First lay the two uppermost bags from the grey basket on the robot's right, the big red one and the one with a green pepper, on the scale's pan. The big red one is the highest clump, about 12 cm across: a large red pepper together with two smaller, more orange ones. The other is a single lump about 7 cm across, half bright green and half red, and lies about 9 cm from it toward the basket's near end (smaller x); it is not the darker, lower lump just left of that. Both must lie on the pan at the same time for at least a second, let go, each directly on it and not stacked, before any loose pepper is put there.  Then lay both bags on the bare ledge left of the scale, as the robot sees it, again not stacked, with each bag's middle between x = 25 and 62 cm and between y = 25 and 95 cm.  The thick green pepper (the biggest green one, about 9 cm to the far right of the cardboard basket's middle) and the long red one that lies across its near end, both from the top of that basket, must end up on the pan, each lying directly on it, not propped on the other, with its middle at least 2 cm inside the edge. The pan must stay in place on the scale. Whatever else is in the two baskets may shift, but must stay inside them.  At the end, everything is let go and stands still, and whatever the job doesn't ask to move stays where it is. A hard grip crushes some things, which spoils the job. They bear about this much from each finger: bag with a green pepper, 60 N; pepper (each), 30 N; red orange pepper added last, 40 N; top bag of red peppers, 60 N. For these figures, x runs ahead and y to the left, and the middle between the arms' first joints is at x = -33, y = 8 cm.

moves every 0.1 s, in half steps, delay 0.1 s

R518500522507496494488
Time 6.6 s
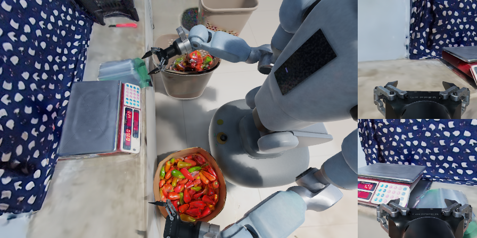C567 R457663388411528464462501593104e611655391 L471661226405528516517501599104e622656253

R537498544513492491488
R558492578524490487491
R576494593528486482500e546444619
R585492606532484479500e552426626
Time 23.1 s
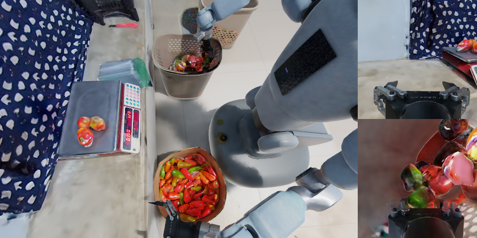C567 R554731459519597488435522573063e605595456 L471661226405528516517501599104e622656253

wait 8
R493472501
R487444505
R475404506
R471380500
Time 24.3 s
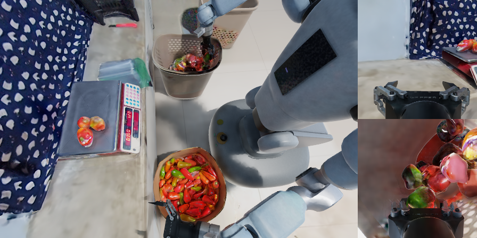C567 R553723460518597487436522573063e606589457 L471661226405528516517501599104e622656253

R464368488
R461366480500496504490
R435378459495492515490
R417392441491488520490
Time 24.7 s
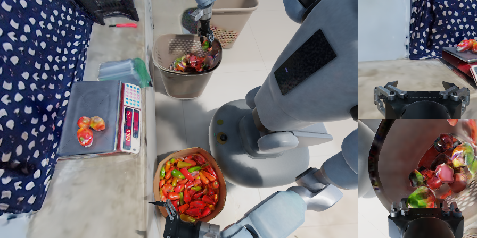C567 R545697458517598488434521572063e611580458 L471661226405528516517501599104e622656253

R402410430490484526490e500492500
R394424424488482530490e492494503
R397436419488480530490
R389438417487480532490
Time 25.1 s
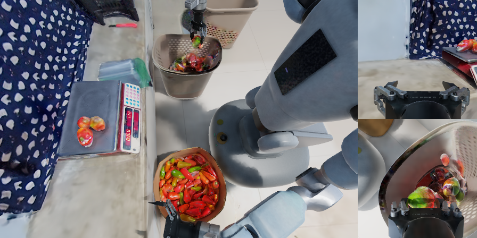C567 R526680444501598481423513563063e612579458 L471661226405528516517501599104e622656253

R390438415487480532490
R390438418489480532490
R393440417487480532490
R394440415487480532490
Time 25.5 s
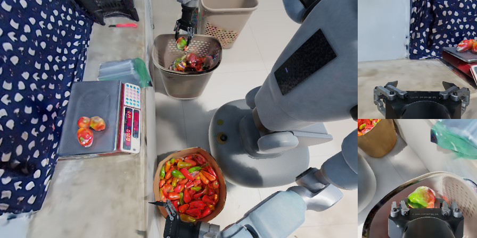C567 R503668428482594471414499551063e605579459 L471661226405528516517501599104e622656253

R395444418490480531490
R396444416491480529490
R396448416493482525490
R397450419495482524490
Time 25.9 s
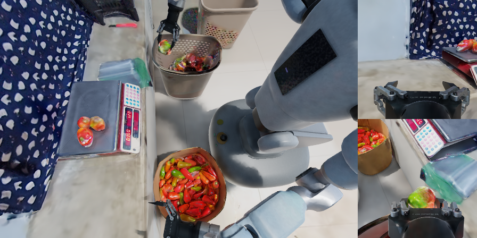C567 R481657409467585460409483539063e592573460 L471661226405528516517501599104e622656253

R398456415497482521490
R399460413500482520490
R403468410504484515490
R402468408505486513490
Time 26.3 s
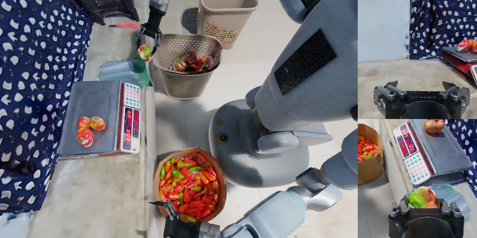C567 R459648391461579454408470527062e571562455 L471661226405528516517501599104e622656253

R401470401510484511490
R403476401514486509490
R403480395518488504490
R405486396520490500490e380458389
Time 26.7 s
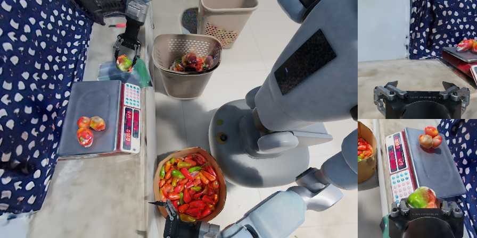C567 R440643370461581456408463514062e546553442 L471661226405528516517501599104e622656253

R405486392522490501490
R403488400523492502490
R413502408518494500490
R418510415513494500490
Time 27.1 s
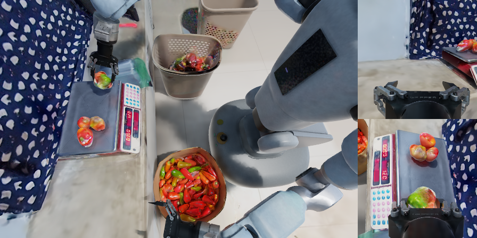C567 R422642347464587466407462500062e524547417 L471661226405528516517501599104e622656253

R441534446508498502490
R461546464
R479546484
R483532483
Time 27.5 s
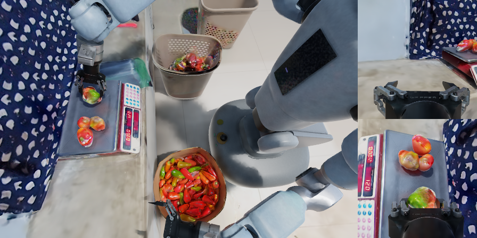C567 R412650336465589470407462496062e514553400 L471661226405528516517501599104e622656253

R489510490
R493496497
R497496496
R497494496
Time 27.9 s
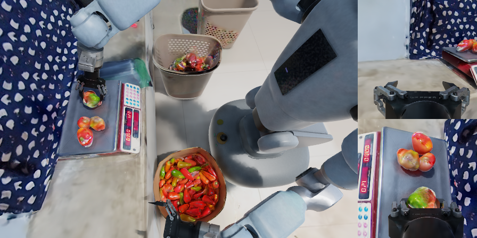C567 R411654334465589470408462497062e513555397 L471661226405528516517501599104e622656253

R497494496
R497494496
R500496496
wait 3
R500498500500500500526
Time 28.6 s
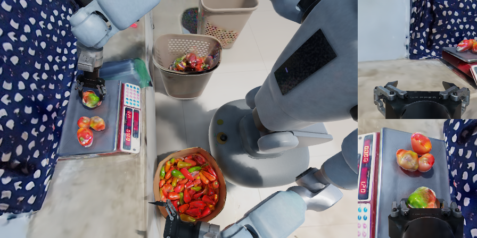C567 R411653334465589470408462497062e513555397 L471661226405528516517501599104e622656253

R500496500500500500526
R502496501500500500520 Le515492474
R504500502500500500506 Le518490466
R512478512 L494494517490510498492
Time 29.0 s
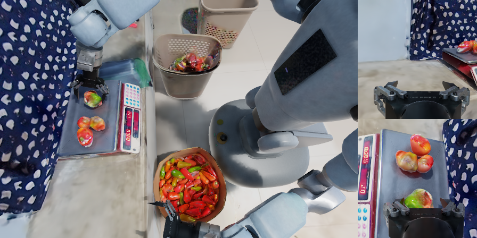C567 R411652333464588470408462497087e513554398 L471660225405527516517501599104e623655250

R520454523 L483478532485520500492
R531430539498502499500 L469454547475532502494
R543426549496500498500 L461448559467540500500
R550446581491500500500 L453444567462544500500e435456379
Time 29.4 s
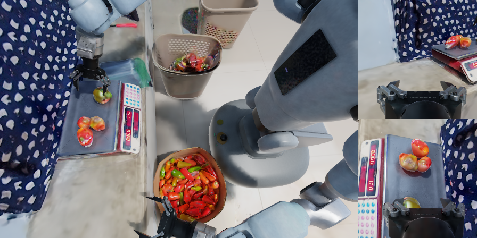C567 R415641339464588469408462498087e518549406 L467655233409532528534515593096e619652238

R557470604486500502500 L451446572462544500500
R564492623482502500500 L447450577461544497500
R566496619482502500500 L443454579461544497500
R563498620482502500500 L437456579460542497500
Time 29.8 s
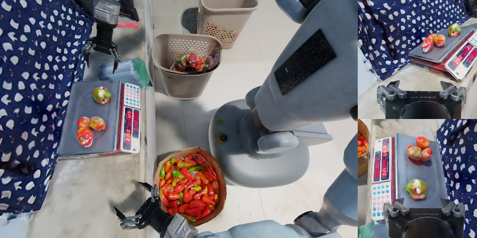C567 R426634360462583459408460503087e533546428 L457645249422544545562537569096e600643218

R563498620480500500500 L433462581460542495500
R557498615482500500500 L424464586461540493500
R551498612484502501500 L418470585460538495500
R544498591486502502500 L415478588461536493500
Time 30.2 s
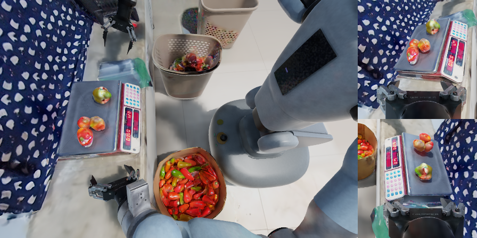C567 R438632384461576448409460509087e552552446 L443638267440562551580550534096e569628212

R536500579488502501500 L412488585462532491500
R527500557492502498500 L420494571470524493500
R516500545494504499500 L434500555477516493500
R510502522 L452508533485510495500e442432530
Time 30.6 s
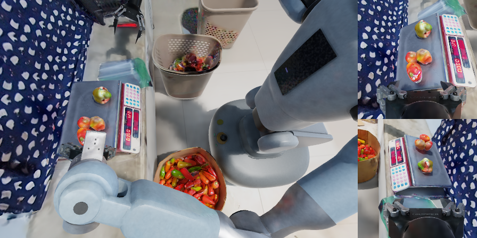C567 R444631397460571442409460513087e562557452 L427635285454577545586550502096e541611224

R503506512 L465506523491508496500e461442517
R502506505 L480510495492500498500
R503506504 L494508495
R503506504 L500510491
